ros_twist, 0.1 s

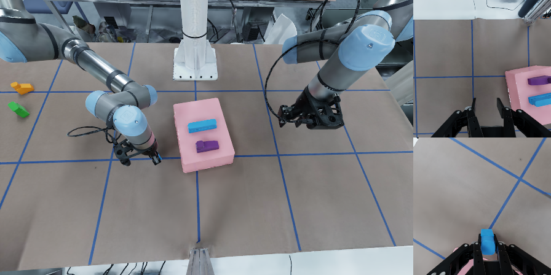R 614 -187 74, 0 0 -100, -86 -50 0, 31. L 580 318 273, 0 -1 -100, -2 -100 1, 54. Camera 861 -12 789, -42 6 -91, 5 100 5

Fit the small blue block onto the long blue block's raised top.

right_twist: {linear: {x: -0.003, y: 0.009, z: 0.056}, angular: {x: 0.00, y: 0.00, z: 0.00}}
right_gripper: {position: 0.000}
left_twist: {linear: {x: 0.000, y: 0.000, z: 0.000}, angular: {x: 0.00, y: 0.00, z: 0.00}}
left_gripper: {position: 0.054}
